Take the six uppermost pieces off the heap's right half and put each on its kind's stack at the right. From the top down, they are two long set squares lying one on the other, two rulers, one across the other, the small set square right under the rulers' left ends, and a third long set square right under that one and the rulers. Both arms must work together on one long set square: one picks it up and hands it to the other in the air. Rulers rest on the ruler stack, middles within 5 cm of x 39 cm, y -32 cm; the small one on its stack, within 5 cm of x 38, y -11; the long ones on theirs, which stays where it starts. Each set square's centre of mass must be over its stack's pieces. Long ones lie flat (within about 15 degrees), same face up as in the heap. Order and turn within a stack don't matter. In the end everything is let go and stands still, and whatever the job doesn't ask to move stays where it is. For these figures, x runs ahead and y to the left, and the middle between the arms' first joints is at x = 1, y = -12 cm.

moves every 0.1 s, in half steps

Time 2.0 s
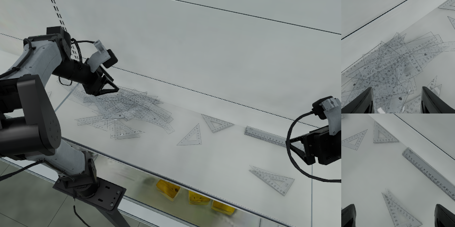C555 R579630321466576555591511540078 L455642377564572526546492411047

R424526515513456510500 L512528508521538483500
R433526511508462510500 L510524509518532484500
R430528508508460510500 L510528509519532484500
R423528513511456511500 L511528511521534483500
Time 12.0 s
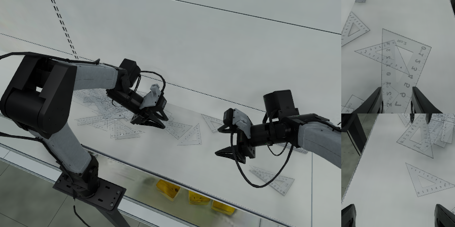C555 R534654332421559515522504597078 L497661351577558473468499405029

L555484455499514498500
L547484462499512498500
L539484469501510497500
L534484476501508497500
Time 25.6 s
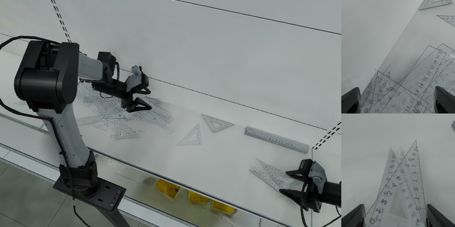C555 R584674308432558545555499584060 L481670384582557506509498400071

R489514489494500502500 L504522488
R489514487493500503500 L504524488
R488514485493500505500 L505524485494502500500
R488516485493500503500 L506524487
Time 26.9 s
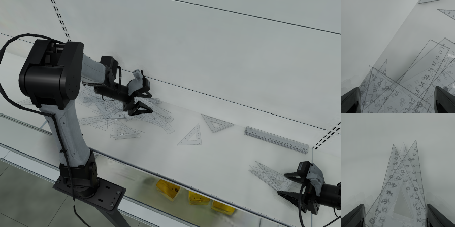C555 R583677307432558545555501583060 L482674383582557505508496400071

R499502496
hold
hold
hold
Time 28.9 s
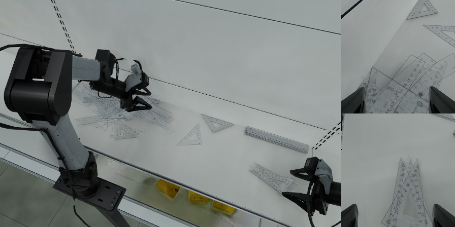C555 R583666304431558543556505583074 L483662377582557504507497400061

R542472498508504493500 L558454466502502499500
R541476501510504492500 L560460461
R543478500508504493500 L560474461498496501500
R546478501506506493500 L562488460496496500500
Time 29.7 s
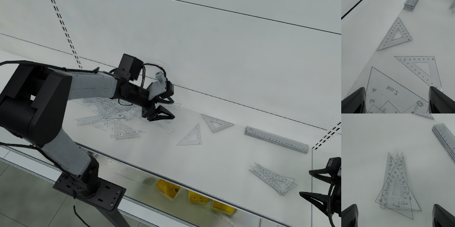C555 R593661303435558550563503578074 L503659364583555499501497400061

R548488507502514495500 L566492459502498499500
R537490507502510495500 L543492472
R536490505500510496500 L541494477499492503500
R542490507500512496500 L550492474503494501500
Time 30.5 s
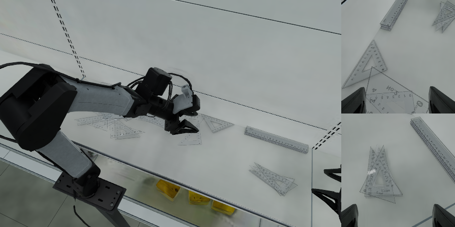C555 R601659303443559557572502570074 L522658350584554496496498400061

R547490509501516497500 L565504463
R538492509501512497500 L546506480499494503500
R535490508501512497500 L548500485501492502500
R537490507501512497500 L562492484504494499500
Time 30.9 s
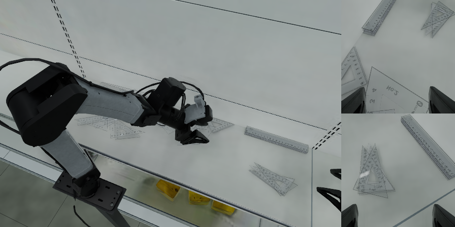C555 R605659304446559560575503566074 L529661342582556492493496400061

R544488508501514497500 L578486474505496496500
R535490508501512497500 L561480491507494495500
R533490508501512497500 L562478493506492493500
R533490506501512497500 L573478488506494493500
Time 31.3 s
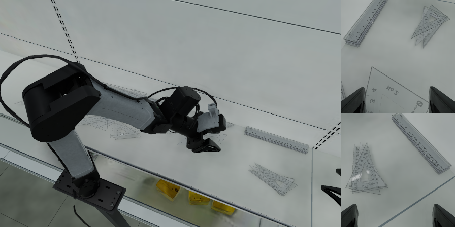C555 R608658304449560562578503562074 L537662337582556491492496400061

R537488507501512497500 L587478474506496493500
R533488506503510497500 L564478488506494493500
R528490506503508497500 L565478489506492493500
R524492506501508497500 L574478486505494491500
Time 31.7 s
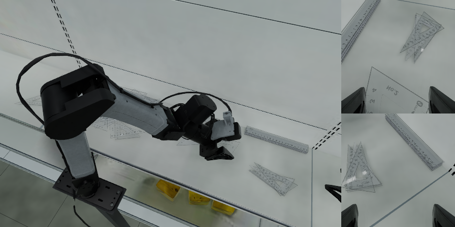C555 R611658305452560564581502559074 L547663330582557489489497401061

R524490506501508497500 L588476474505496491500
R523490504502506499500 L565478485505494491500
R524490506503506497500 L566476487505494491500
R524490506503506497500 L572476482505494491500
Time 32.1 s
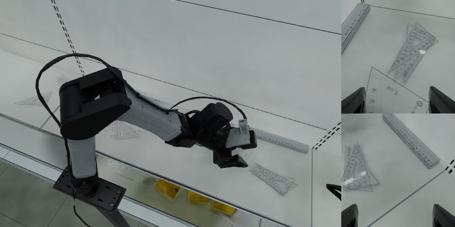C555 R612658305453560564582503557074 L555663324582556488487497401061

R524490506503506497500 L587478470505496491500
R521490505503506497500 L565478481505496491500
R524490506503506497500 L567480484503494492500
R524490506503506497500 L574478479503496492500
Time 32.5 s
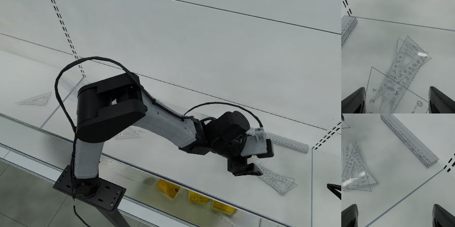C555 R613658305454560565583503556074 L565663318582555486484498401061

R524488506503506497500 L586480468505496491500
R522488506503504497500 L564482477504496494500
R521490505503504497500 L562492482504496494500
R521490505503504497500 L565494485504494494500
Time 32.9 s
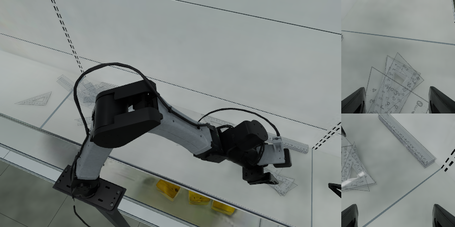C555 R613658305454560565583503556074 L576664311582554484482499402061

R521490505503504497500 L566498482503494492500
R521490505503504497500 L554506485502494495500
R517494504 L543508494502494495500
R512494504 L538504504503492492500
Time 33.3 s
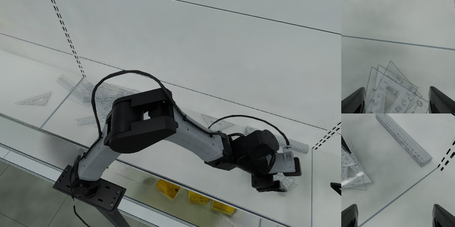C555 R615657305455560566584502555074 L581669308582555484481499402061

R512494504 L535500506503494492500
R512494504 L534494504503494492500
R512494504 L529488503503494490500
R510496503 L529486503503494490500
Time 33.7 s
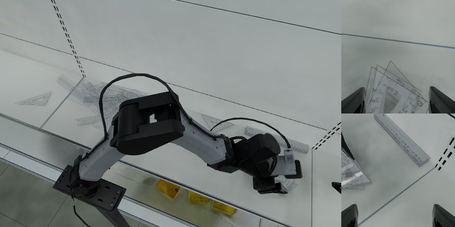C555 R616657305456561566584501554074 L583672307582555484481499402061

R505496502 L529490503503494490500
R503498501502502499500 L529494503503494492500
L527494502503494492500
L525486503503494492500
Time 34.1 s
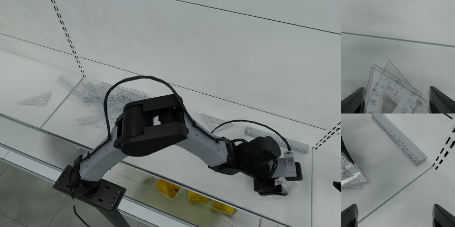C555 R617657306457561567584500554074 L584674307582555484481499402061

L524480506503494492500
L524476508503494490500
L523478508503494490500
L520480507503494492500
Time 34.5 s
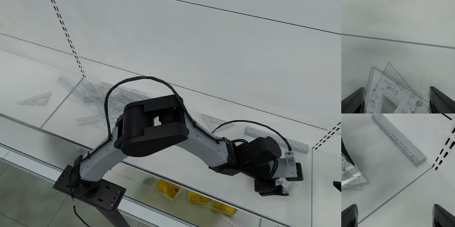C555 R617656306457560567584501554074 L585674307582555484482499402061

L520482507502494493500
L517484506502496495500
L510490504
L505496502
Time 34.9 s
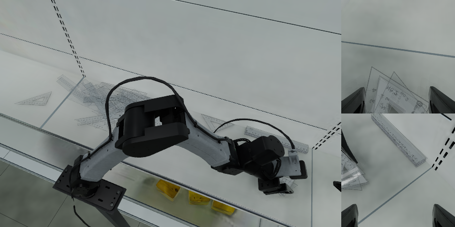C555 R617656306457560567584500554074 L587672308584553486484501401061

hold
hold
hold
hold
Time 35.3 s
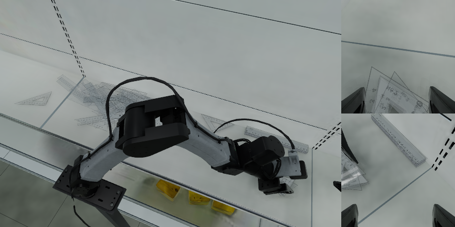C555 R617656306457560567584500554074 L587672308584553487484501401061

hold
hold
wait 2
L499504498
L499508496
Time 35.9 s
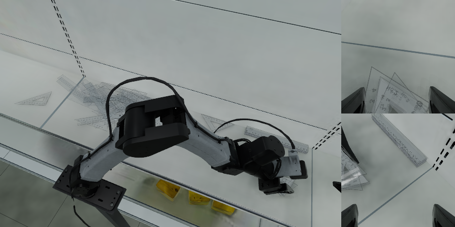C555 R616656306457560567584500554074 L587672308584552487484501401061

L497516497
L496522500
L494524500
L492526501
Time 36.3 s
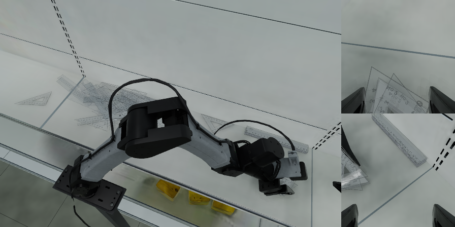C555 R616656306457560567584500554074 L588673307585551487484501401061

L493524503
L493522503
L492518501
L492514501
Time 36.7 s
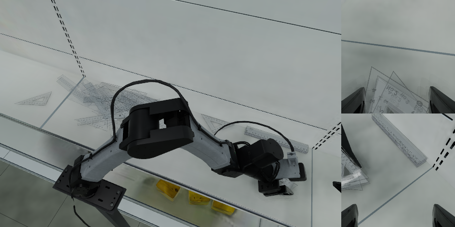C555 R616656306457560567584500554074 L588675307585552487484501401061

L492512501
L493512503
L492512501
L492512501
L492512501
L492512501
L492510501
L494508502
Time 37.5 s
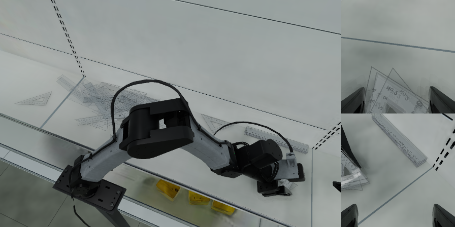C555 R616656306457560567584500554074 L587676307584552487484501401061

L496504501
L499500503
hold
R500500500498500501495 L501498502500500500515
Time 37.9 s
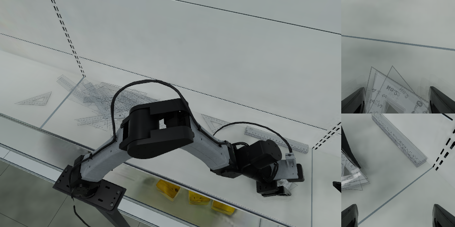C555 R616656306457560567584500554073 L587676307584553487484501401064

R500500500498500501495 L500500500500500500515
R502500499500500500494 L500498500500500500508
R503500501500500500494
R503500501500500500494
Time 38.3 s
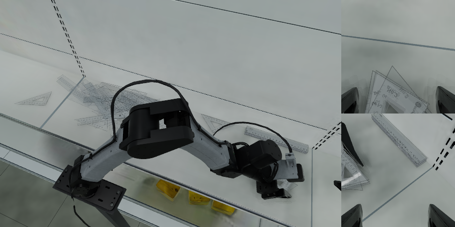C555 R616656306457560567585501553064 L587676307584553487484501401075

R501500502500500500494
R500500500500500500494
R500500500500500500494
R500500500500500500494
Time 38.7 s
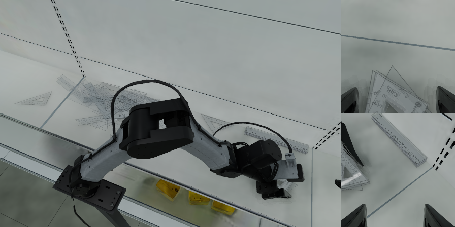C555 R616656306457560567585501553055 L587676307584553487484501401075

R501500502500500500494
R500500500500500500494
R500500500500500500494
R500500500500500500494
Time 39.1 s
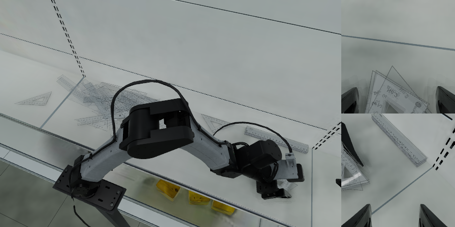C555 R616656306457560567585501553046 L587676307584553487484501401075

R500500500500500500495
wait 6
L508468499500500494500
L514440499501500487500
L521410498501500480500
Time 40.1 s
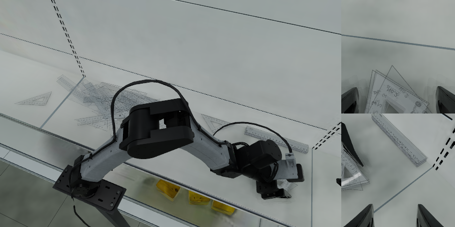C555 R616656306457560567585501553043 L587676307584553487484501401075

L522404500500500478500
L514396497500500485500
L506396493501500491500
R488500507 L492406497500500494500
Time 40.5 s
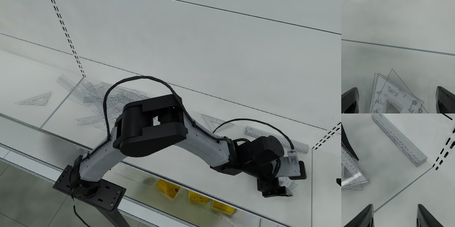C555 R616656306457560567585501553043 L586671307583554487484501401075

R474500515500498500500 L483412500501500491500
R448498525499496503500 L459428510499494492500
R424498537498492505500 L432452518499490498500
R418498537497494508500 L425466523498488501500
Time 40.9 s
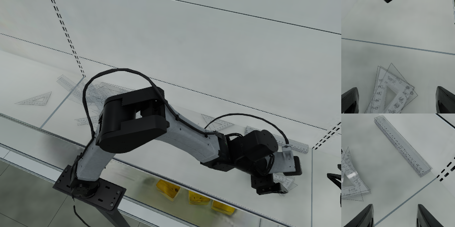C555 R610656310457561567583496556043 L578664307583555488485500401075

R418500537496496510500 L428466531499484498500
R415502536494498513500 L430466541499478496500
R413502535493498514500 L429466548498476494500
R435504521488502513500 L453468538500480494500
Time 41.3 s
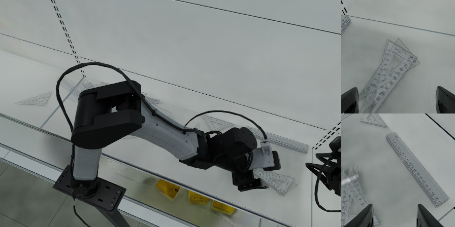C555 R597655318454559566580495560043 L565663311582557494493500400075

R439508520487502511500 L453468538500480494500
R435510526488500507500 L445472539500478494500
R420512532488498507500 L432472544498476494500
R443512520488502507500 L455470537499480492500
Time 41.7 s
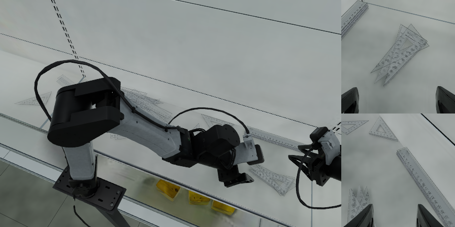C555 R586655323450558564577496563043 L555662315582558501502499400075

R445514520488504507500 L455470537499480492500
R439514526489502504500 L444478537500478494500
R425512532490500502500 L429480543499476496500
R447512519488504503500 L452476536500480494500
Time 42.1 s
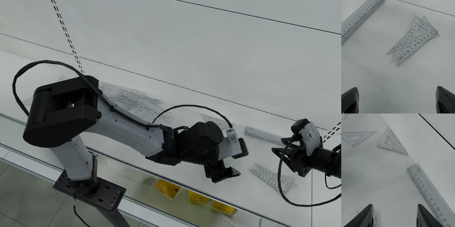C555 R576654329447557563575498566043 L545661320581557509511499401075

R450518520486504503500 L450478537500480496500
R444518527489502500500 L439486537499480498500
R430518534489500500500 L426488542499476498500
R452518525489502500500 L449484535499480496500
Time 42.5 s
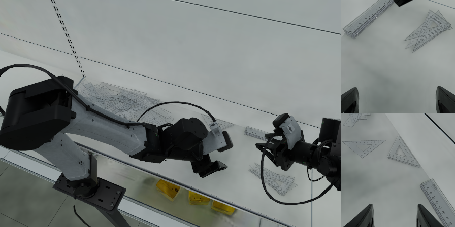C555 R566655332444557560573499568043 L536660324580558515519499402075

R455514533491504499500 L449486533499480498500
R447504545497502497500 L440490534499480498500
R431500553497500499500 L427490539499478498500
R452496543 L450488533499482498500
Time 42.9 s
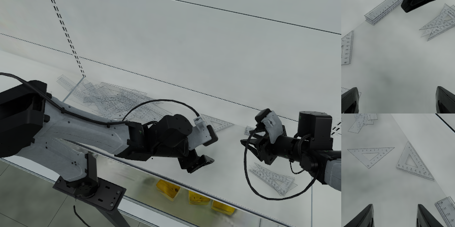C555 R555657337442559557571503570043 L526659329578559522529499404075

R452498543499502496500 L450490531499482498500
R444496548500502496500 L440494532499480498500
R428496557501498497500 L427494538499478498500
R451496545 L450490531501482497500
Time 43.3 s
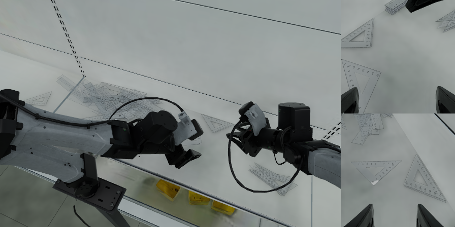C555 R545657343440559554569503572043 L516659333575560529537499407075

R451498545501502497500 L452492530501482497500
R440496550501500497500 L442496532500482500500
R423496556501498497500 L429498537500478500500
R446498543 L451492528501484497500
